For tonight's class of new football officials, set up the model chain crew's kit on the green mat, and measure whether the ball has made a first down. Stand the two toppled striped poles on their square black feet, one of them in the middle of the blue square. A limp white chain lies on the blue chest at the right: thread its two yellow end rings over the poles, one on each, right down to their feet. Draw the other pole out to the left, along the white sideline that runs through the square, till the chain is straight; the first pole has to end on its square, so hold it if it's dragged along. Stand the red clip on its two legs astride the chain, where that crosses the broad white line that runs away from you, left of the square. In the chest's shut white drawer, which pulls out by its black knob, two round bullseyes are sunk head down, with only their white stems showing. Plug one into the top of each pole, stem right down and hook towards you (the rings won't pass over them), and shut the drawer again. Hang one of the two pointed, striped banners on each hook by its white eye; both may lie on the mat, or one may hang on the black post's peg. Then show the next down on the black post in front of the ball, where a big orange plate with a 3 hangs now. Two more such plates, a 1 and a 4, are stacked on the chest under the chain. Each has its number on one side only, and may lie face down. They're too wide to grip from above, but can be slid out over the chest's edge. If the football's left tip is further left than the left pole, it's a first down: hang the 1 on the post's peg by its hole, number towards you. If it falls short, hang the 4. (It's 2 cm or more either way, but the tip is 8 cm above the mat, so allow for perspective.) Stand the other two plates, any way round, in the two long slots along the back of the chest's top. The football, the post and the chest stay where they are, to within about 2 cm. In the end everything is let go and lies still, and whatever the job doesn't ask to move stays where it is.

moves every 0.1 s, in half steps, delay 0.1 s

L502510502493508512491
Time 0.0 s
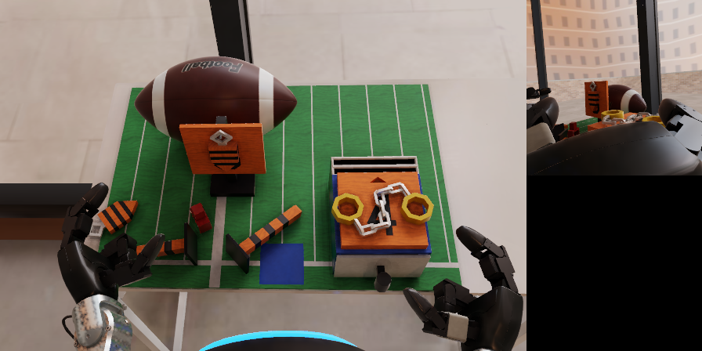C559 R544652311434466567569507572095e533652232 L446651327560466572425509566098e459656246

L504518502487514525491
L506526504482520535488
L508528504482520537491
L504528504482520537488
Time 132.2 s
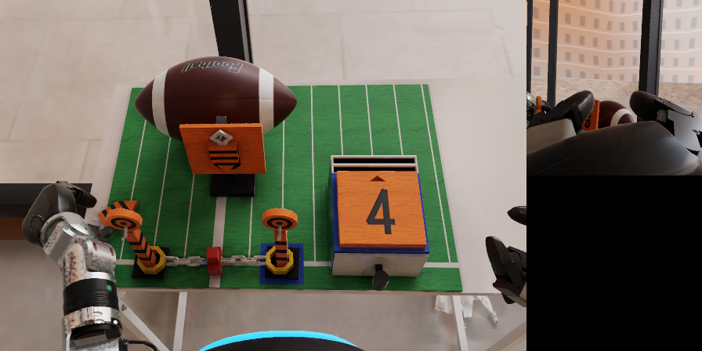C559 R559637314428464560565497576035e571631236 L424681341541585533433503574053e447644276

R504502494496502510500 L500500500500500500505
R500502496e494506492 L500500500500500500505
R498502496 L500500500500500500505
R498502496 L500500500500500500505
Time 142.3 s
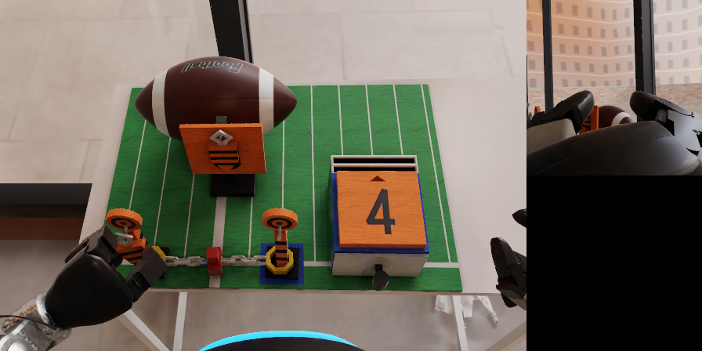C559 R560637313432461562566503575035e571631234 L447662318514559579594468507038e424635248

L504518506
L504514502
L504514502
L504516502e497496512
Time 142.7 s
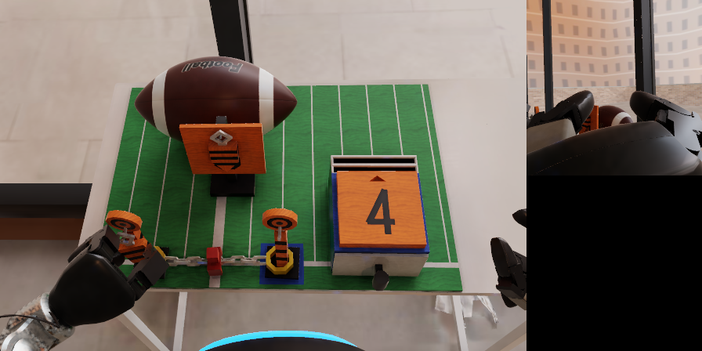C559 R560637313432461562566503575035e571631234 L446664319514559580594468507038e425636249

L504514500e497494512
L502516498
L500500500500500500490
L500500500
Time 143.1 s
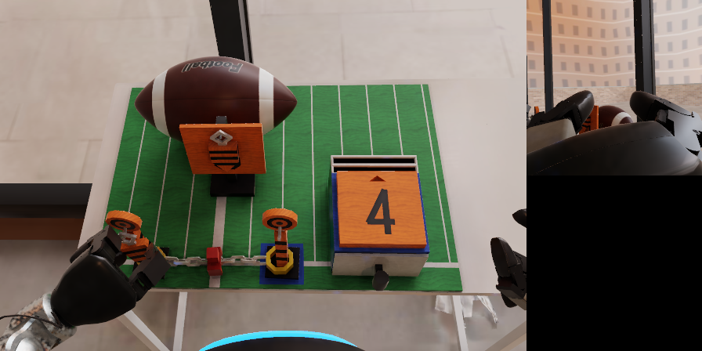C559 R560637313432461562566503575035e571631234 L447664319515557581594467505038e425635250

hold
hold
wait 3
L502502500500500498524
L502502500500500498524
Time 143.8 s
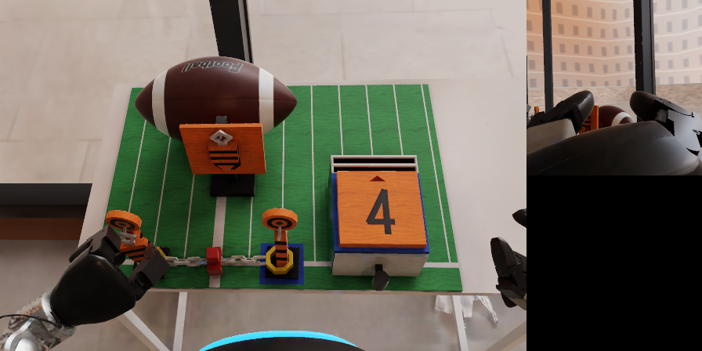C559 R560637313432461562566503575035e571631234 L447664319515557581595468505038e424635250

L502502500500500500521
L500500500500500500514
L500500500500500500510
L500498500500500500508
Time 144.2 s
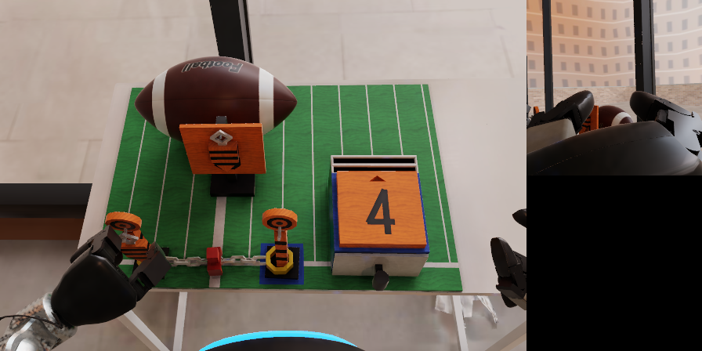C559 R560637313432461562566503575035e571631234 L447664319515557581594467506049e425635250

L500500500500500500506
L500500500500500500506
L500500500500500500506
L497482482502500500506
L492464464502500502505
L491432476506502508506
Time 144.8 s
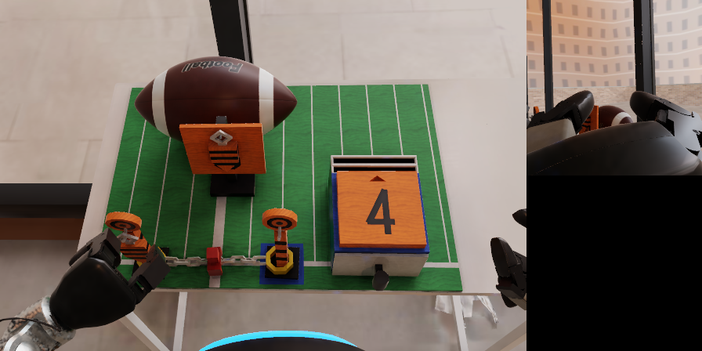C559 R560637313432461562566503575035e571631234 L447664318515558580594468506051e424635249

L494410500511502515506
L502400534511502521506
L508400554507502524506
L521426571503502522506
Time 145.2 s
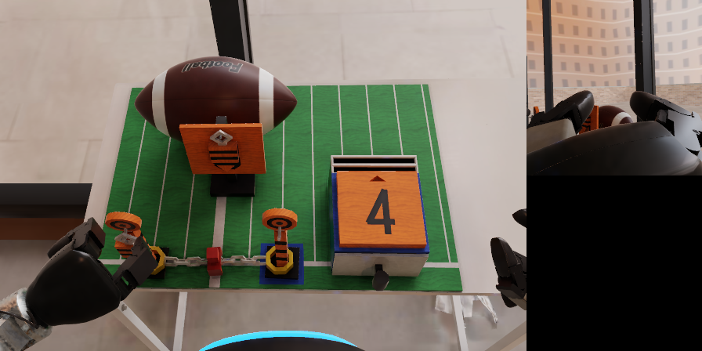C559 R560637313432461562566503575035e571631234 L445650318509556582598478504051e420625246

L531460569497502520506
L531490557491502514506
L536516550489500516506
L544530548489500514506
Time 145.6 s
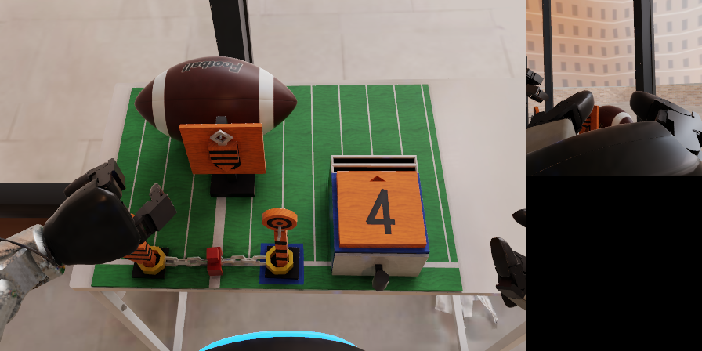C559 R560637313432461562566503575035e571631234 L451641330506556583599488501052e420624257

L552534550491502514506
L552538548489500514506
L554540545489500512505
L558540543492500510505
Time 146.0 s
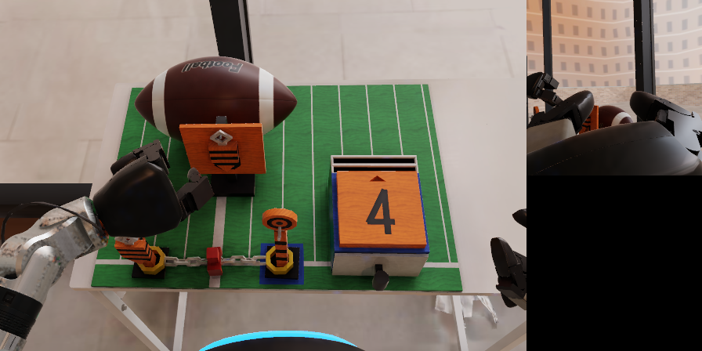C559 R560637313432461562566503575035e571631234 L462646338504561579600494500053e425628268

L537526530496500508505
L531524531496498508505
L531520533496498508505
L538518538496500506505
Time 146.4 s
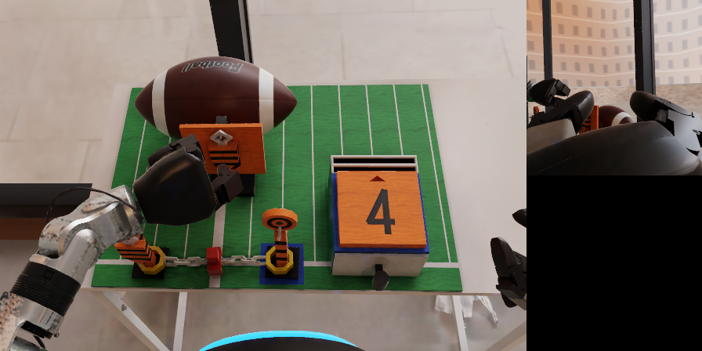C559 R560637313432461562566503575035e571631234 L468651343502564577600497500053e430631274

L527516529496500506505e524488535
L517512529498500506505e521484531
L511508527500500502505
L511506527500500500505
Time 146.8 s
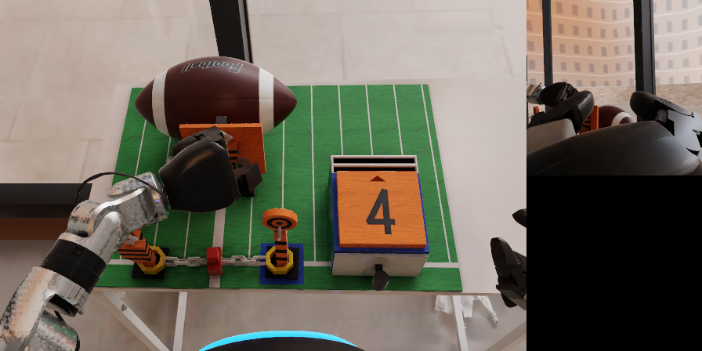C559 R560637313432461562566503575035e571631234 L474655348500566575600500500053e435630280

L509502522502500500505
L507498522504500502505
L505496518504500502505
L505494518504500502505
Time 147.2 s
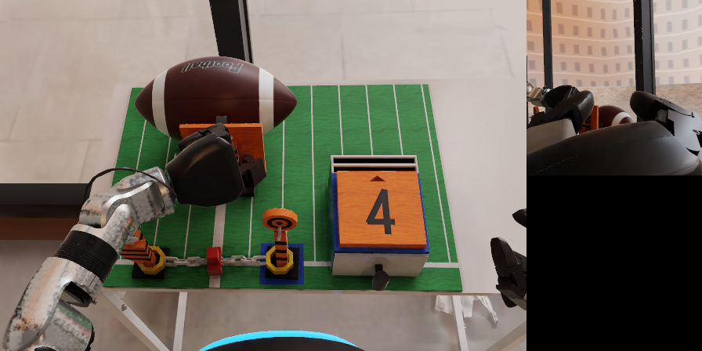C559 R560637313432461562566503575035e571631234 L475657351499567574600500501053e439630283

L505494520504502500505e511482519
L505492518504502500505e511480519
L503492512502500500505
L504494506502500500505
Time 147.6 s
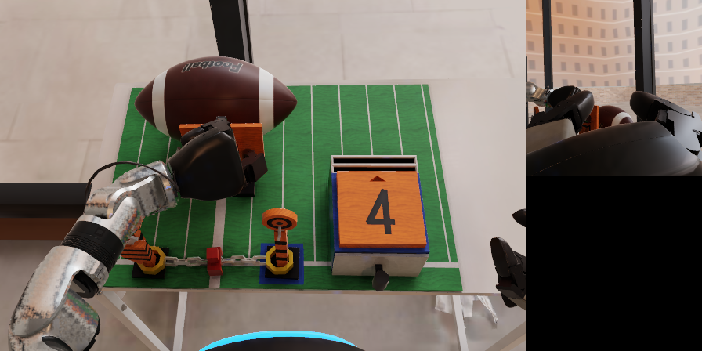C559 R560637313432461562566503575035e571631234 L475658353499567574600501500053e440628286

L504488508504500500505
L504486508504500500505
L504486508504502500505
L504490504502502498505
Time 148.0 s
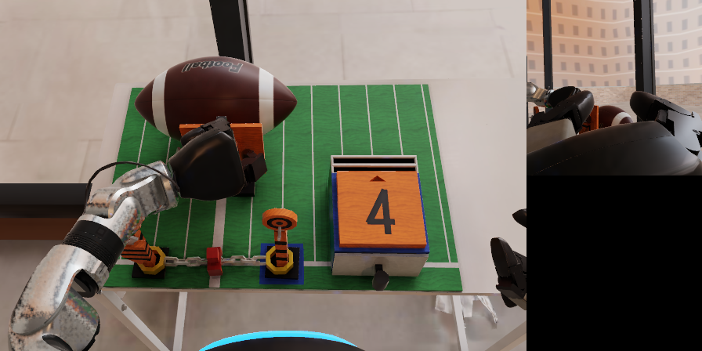C559 R560637313432461562566503575035e571631234 L475658354499567574600501501053e440628286

L502494502502500498505
L504498500500500500505
L502496500500500500505
L500498500500500500505
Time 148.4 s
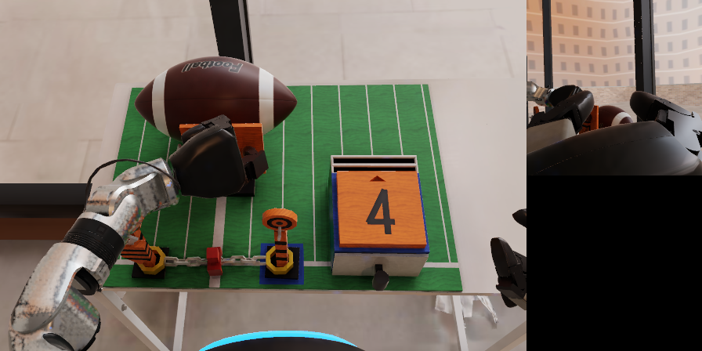C559 R560637313432461562566503575035e571631234 L476657354499566575600501500053e441627286

L500498500500500500505
L500498502500500500505
L500498502500500500505
L500500502500500500505
L500500500500500500505
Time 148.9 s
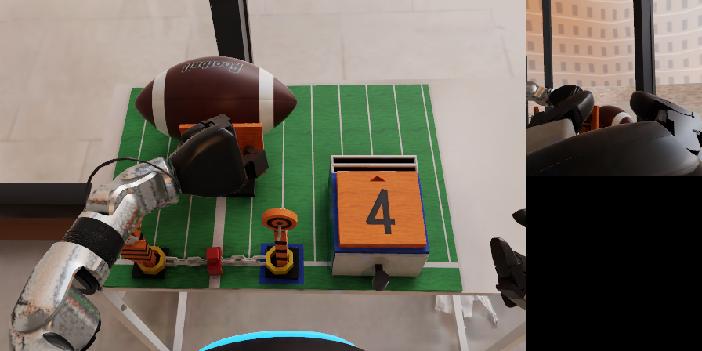C559 R560637313432461562566503575035e571631234 L476657354499566575600501500053e441627286

L500500500500500500505
L500500500500500500460
L500500500500500500460
L500500500500500500460
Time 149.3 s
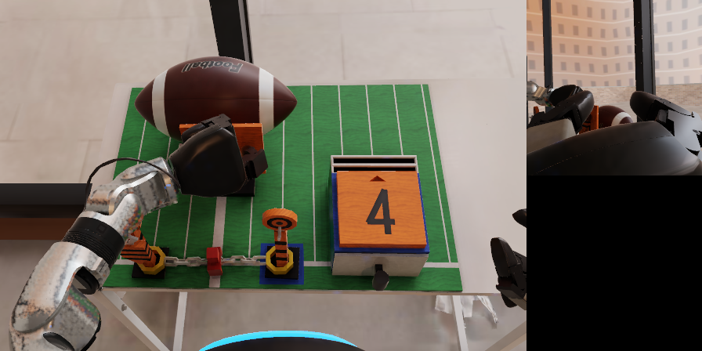C559 R560637313432461562566503575035e571631234 L476657354499566575600501500043e441627286

L500500500500500500465
L500500500500500500465
L500500500500500500465
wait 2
L500496498
L500492496
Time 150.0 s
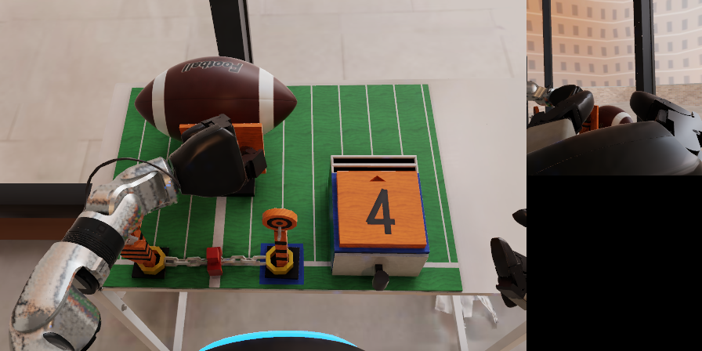C559 R560637313432461562566503575035e571631234 L476657354499566575600501500038e441627286

L500490490
L501490484
L499494476
L501494472
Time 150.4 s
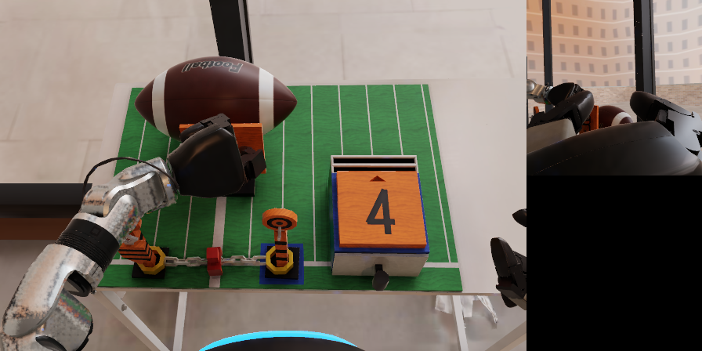C559 R560637313432461562566503575035e571631234 L476655353499566575600502500038e438627285

L498494462500502500490
L496494454500506500490
L491498438500510502490
L489502425502516502490
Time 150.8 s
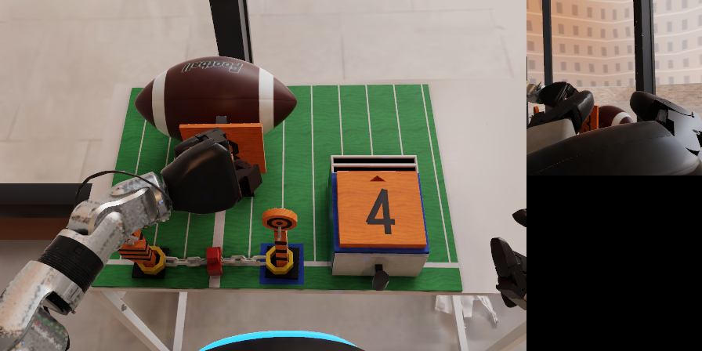C559 R560637313432461562566503575035e571631234 L474654346499566575600503499038e433627280

L491502438502514502490
L507504438504516502490
L517512433504516504490
L515518429504516504490
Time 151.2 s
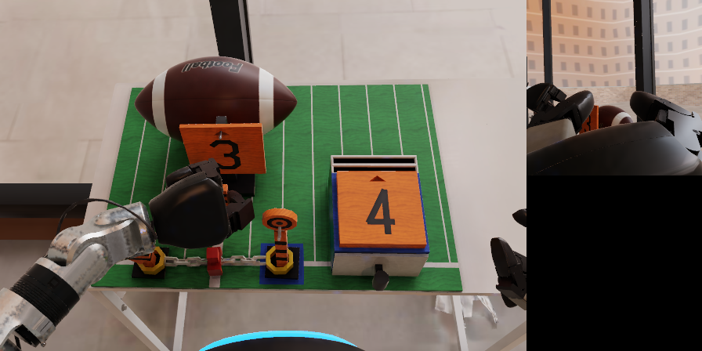C559 R560637313432461562566503575035e571631234 L473656334504566575599505490038e427626273

L533516435504516506490
L549518440504514506490
L555520440502514506490
L554518450502510504490
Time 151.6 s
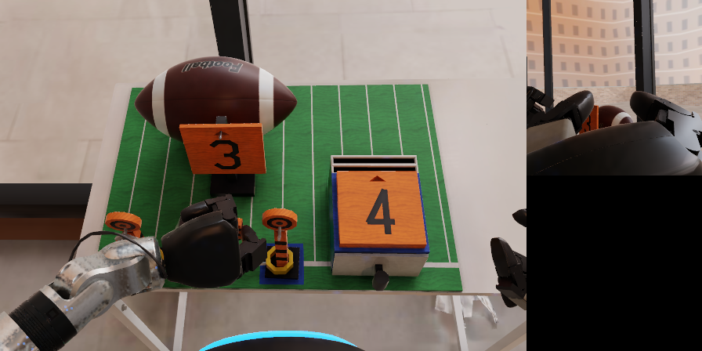C559 R560637313432461562566503575035e571631234 L479658324509565576598509481038e425628268

L550512464502508504490
L543510474502506504490e511508513
L533510479502506504490e507502512
L529510481
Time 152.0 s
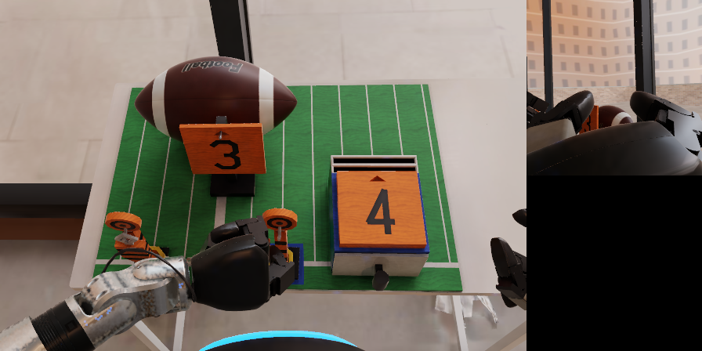C559 R560637313432461562566503575035e571631234 L488659318511563576596511476038e427630269

L521510483
L519506487
L516504491500502502490
L518504491
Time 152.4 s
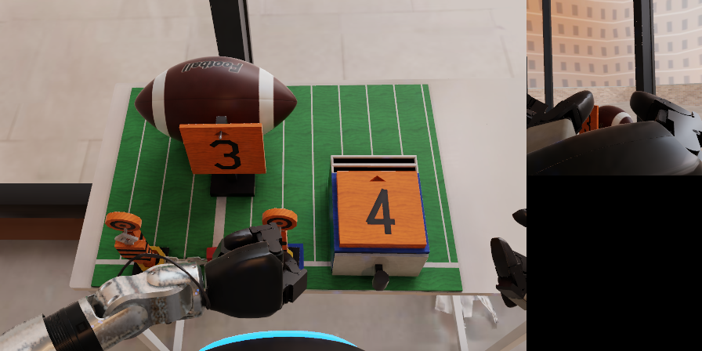C559 R560637313432461562566503575035e571631234 L491659317512564576596512475038e428630270

L516504491
L517506489500504502490
L512504491e504494510
L506506492e500492508
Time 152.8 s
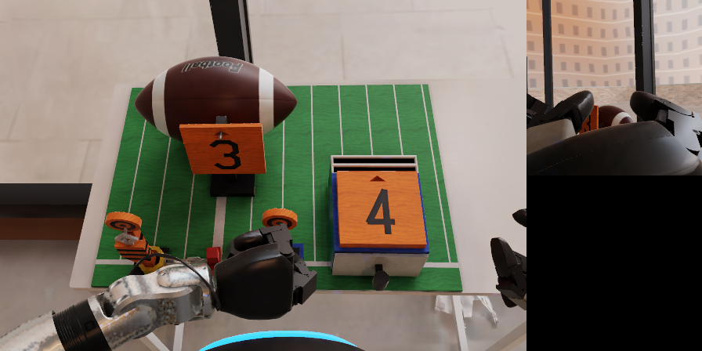C559 R560637313432461562566503575035e571631234 L494659316512563577596512475038e429631272

L502506494
L502508492
L500506494
L500504496
